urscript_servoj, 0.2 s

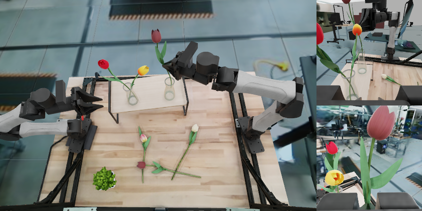R joints -27 86 86 -5 16 -2, 179 -17 401, 52 85 -9, 85 -52 6, 3. L joints 19 22 47 -30 -5 0, 49 260 327, 25 -96 -9, -97 -25 -1, 30. Camera -302 -28 1035, 43 5 -90, 1 -100 -5
servoj([-0.4765, 1.5094, 1.5023, -0.0853, 0.2755, -0.0371]) # right
rq_move(246) # right
servoj([0.3302, 0.3818, 0.8127, -0.5252, -0.0876, -0.0048]) # left
rq_move(152) # left

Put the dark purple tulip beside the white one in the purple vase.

servoj([-0.4989, 1.4562, 1.3243, 0.1313, 0.2595, 0.0136]) # right
rq_move(255) # right
servoj([0.0298, 0.4083, 0.8164, -0.5091, -0.5159, -0.0581]) # left
rq_move(153) # left
